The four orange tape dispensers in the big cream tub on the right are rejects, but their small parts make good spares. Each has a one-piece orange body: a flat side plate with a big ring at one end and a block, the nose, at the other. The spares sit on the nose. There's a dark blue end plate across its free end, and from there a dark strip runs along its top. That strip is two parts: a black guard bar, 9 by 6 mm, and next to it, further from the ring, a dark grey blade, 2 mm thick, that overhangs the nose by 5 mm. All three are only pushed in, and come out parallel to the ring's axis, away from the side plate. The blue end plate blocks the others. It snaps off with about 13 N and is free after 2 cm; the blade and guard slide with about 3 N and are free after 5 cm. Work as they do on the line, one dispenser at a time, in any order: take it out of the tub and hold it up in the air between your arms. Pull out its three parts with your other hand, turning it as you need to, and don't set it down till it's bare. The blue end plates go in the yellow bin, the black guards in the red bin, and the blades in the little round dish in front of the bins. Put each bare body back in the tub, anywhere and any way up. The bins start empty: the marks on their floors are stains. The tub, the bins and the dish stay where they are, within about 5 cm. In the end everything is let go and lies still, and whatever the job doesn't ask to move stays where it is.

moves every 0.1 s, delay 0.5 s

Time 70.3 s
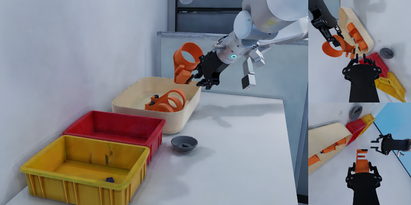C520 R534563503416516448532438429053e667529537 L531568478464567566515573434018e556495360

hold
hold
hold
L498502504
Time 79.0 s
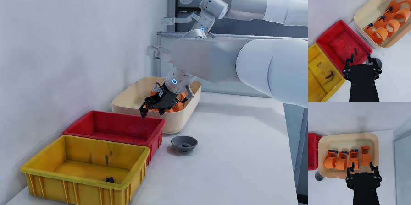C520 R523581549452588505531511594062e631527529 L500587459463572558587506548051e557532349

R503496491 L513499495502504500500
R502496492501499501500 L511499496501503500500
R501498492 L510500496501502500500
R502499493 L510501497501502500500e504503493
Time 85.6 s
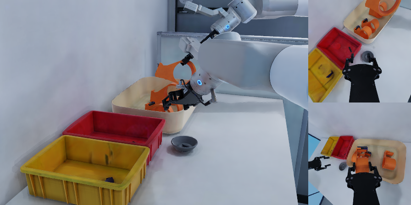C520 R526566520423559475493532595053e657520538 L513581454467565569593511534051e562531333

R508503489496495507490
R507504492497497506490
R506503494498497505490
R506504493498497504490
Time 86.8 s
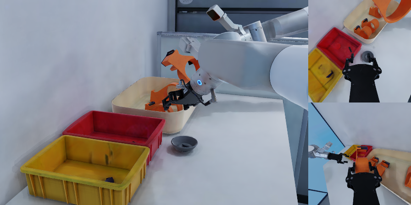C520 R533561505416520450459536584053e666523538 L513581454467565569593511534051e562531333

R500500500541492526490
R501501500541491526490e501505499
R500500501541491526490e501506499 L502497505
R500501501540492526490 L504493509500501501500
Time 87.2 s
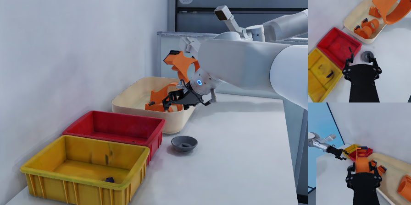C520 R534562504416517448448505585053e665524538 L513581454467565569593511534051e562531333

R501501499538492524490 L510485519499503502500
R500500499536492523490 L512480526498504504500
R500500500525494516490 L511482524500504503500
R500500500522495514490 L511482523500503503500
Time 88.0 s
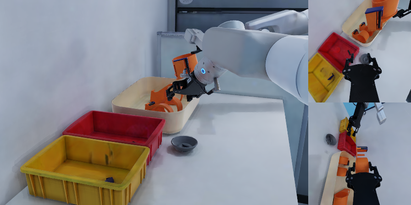C520 R534562504416518448475404507053e665525538 L516576461467565569594515531051e559529338

R500501501518496511490 L506491513
R500499501516497511490 L507488515500502502500
R500501501513498509490 L505491512
R501502500511498507490 L504493510499501501500
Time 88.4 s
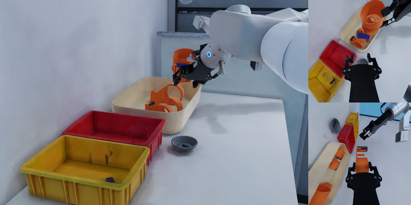C520 R534562504416518448497404472053e665525538 L521569469467564569594519527051e557528345

R501502500509498505490 L504494508
R501501500505499502490 L502495505
R501500500508498505490 L502496504500501501500
R501501500513497508490 L502496505
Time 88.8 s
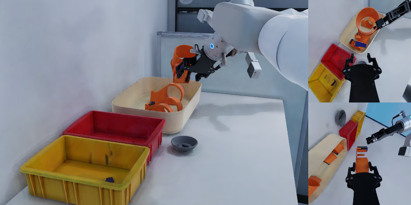C520 R533562504416517448514415449053e665525538 L523565474467564569594521525051e556526350

R501501501514497509490 L503496507
R501501501514497509490 L503496507499501501500
R501501501508499505490 L502496504
L501498502
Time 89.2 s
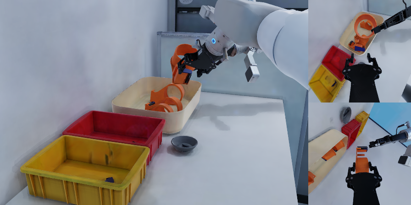C520 R533562504416518448521423440053e665525538 L524563476467564569594522524051e555526352

R501502500
R501502500
R501502500
hold
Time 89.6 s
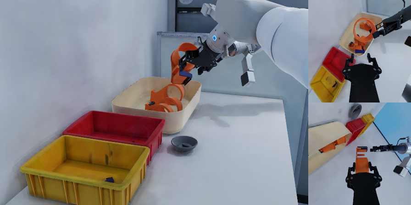C520 R533562504416517448531438428053e665524538 L525562479467564569594524523051e555525354

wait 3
L498503503
L495507507500499501500
L494510509
L495512510500499501500
L495510509
L497509508
L498505504500500500460
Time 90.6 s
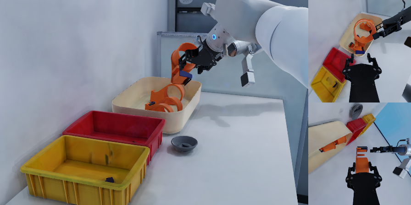C520 R534562504416517448531438428053e665524538 L524562480467564569594524523051e555525355

L500503501500500500460
L499501500500500500460
L499501500500500500460
L499501500500500500460
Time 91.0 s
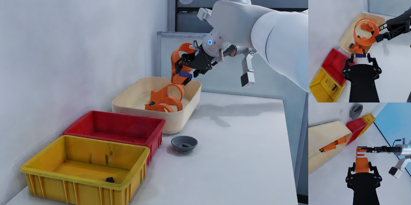C520 R534562504416517448531438428053e665524538 L522566484465564569594525524051e555526359

L501498496
L503494492
L507488486
R499501504 L509483482
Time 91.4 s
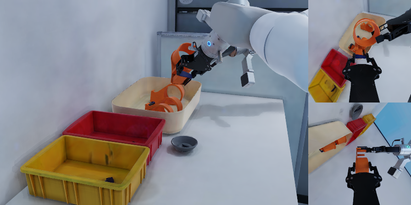C520 R534562504416518449531438428053e665524538 L522567484466564569594524524040e555526359

R498503508 L508483485
R498503510 L507485489
L503493494
L500497498
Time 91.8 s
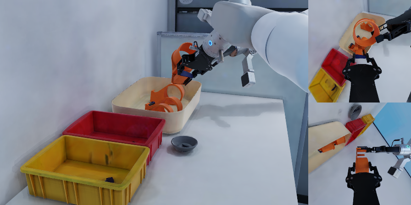C520 R534561502417516446533437430053e666524538 L523565481465564568594525524040e555526357

hold
hold
L495502494500498500490
L490505490501496499490
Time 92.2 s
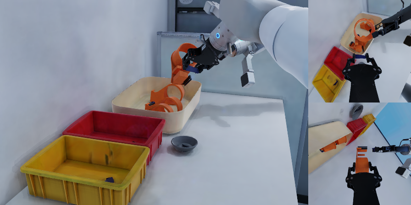C520 R534562504416518449531438428054e666524538 L526560477466564569594525524040e555525353

L484510483501494498490
L479513479501492497490
L477514476501491497490
L476514476501491497490
L476515476501492497490
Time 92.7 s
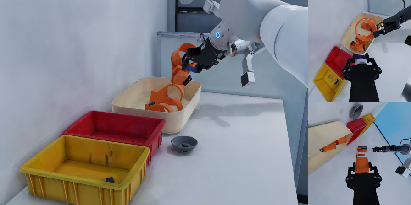C520 R534562504416518449531438428054e666524538 L524560475464564568593525526040e555525351

L476515476502492497490
L476515476502491497490
L476515476501491497490
L477514476501491497490
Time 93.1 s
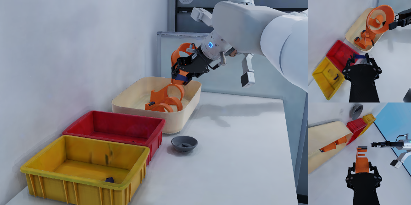C520 R534562504416518449531438428053e666524538 L515566466458564564590521537040e557528345

L476514476501491497490
L476515476501492497490
L476515476501492497490
L477514475501491497490
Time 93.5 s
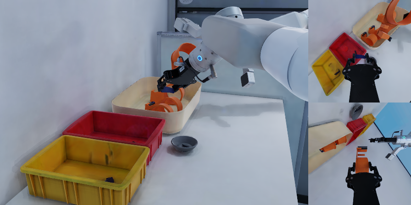C520 R534562504416518449531438428054e666524538 L506571458454564561587518547040e559530341

L477514476502491497490
L476514476502491497490
L477515476501491496490
L477515476501492497490
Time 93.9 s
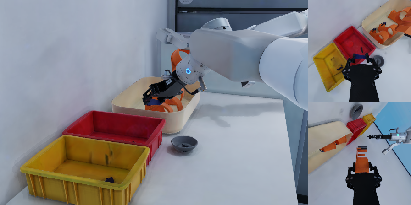C520 R534562504416518449531438428054e666524538 L497576449449566556581514557040e560532338

L476514476501492498490
L476515475501491497490
L476514476502491497490
L478517478502491497490e502511503
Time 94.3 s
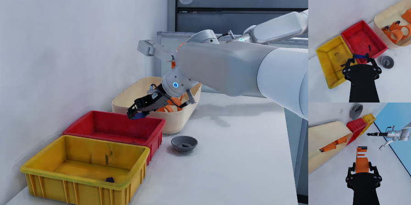C520 R534562504416518448531438428053e666524538 L486583438445567550573509568040e561534336

L479521479501491497490e502512506
L483522482501492497490
L487526487501492497490
L491531491502492497490
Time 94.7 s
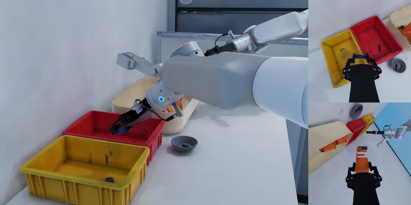C520 R534562504416518448531438428053e666524538 L477587430442568545566506575040e562535336

L495533494502493497490
L497525495501496498490
L498518498
L499511500500500500514
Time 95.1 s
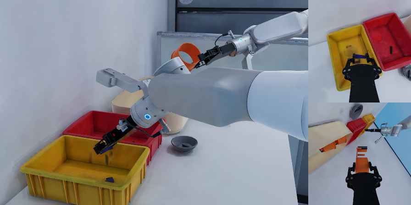C520 R534562504416518448531438428053e666524538 L468596421439569538555503584040e563539338

L501507500499500500512
L501502501500500500510
L500500501
L500492501500502500500
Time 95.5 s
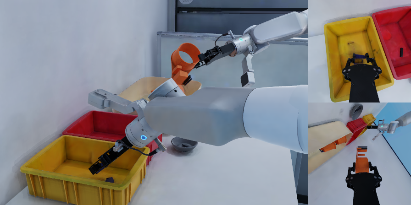C520 R534562504416518448531438428053e666524538 L466605419438570535549500587040e563542341

L500485501500503500500
L503467503499507503500
L508456507498511504500
L514458514498512504462
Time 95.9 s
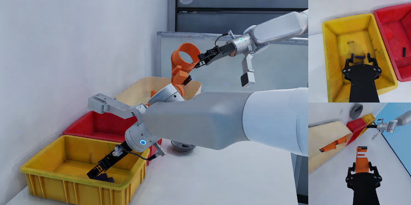C520 R534562504416518448531438428053e666524538 L466607419438570535549500587050e563543341

L519466518498511504462
L525480521498510504473e503499493
L525488521499509503492e503503496
L527496522499508502500
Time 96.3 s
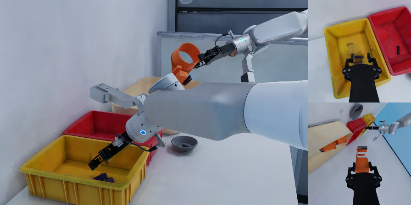C520 R534562504416518448531438428053e666524538 L468597421441570540558502582050e563540338

L526498522499507502500
L527499522499507502500
L528501522498507502500
L528500523498508502500
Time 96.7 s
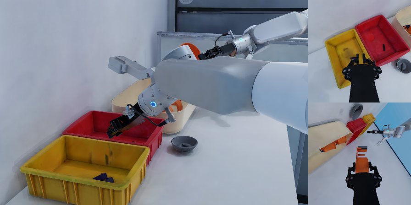C520 R534562504416518448531438428053e666524538 L477587429443568547569508572013e563536335

L528500524499508501500
L528499524499507501500
L528499524499507502500
L528498524499508502500
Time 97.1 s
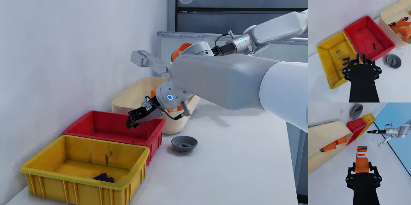C520 R534562504416518448531438428053e666524538 L486586436445567551574511566013e563537334

L527497523498508502500
L526493524498507503500e498506510
L525490525499507503500e498506512
L525489525500508501500
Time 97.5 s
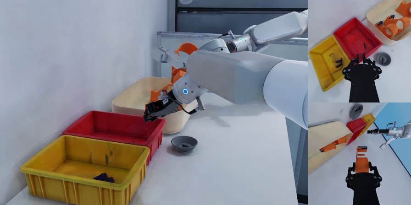C520 R534562504416518448531438428053e666524538 L498585447449566555581514557013e563538337

L523487524499508502500
L521483524499507503500
L521483524499507503500
L521482524499508502500
